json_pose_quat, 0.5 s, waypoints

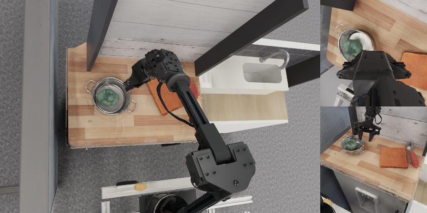R 333 80 60, -11 24 -96, 42 -87 -27, 28. Camera 146 251 716, 18 -34 -92, -5 -94 34
{"arm": {"position": [0.333, 0.080, 0.060], "rotation": [0.132, -0.966, -0.221, 0.028], "gripper": 0.028}}

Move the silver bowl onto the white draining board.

{"arm": {"position": [0.329, 0.084, 0.042], "rotation": [0.137, -0.964, -0.226, 0.036], "gripper": 0.029}}
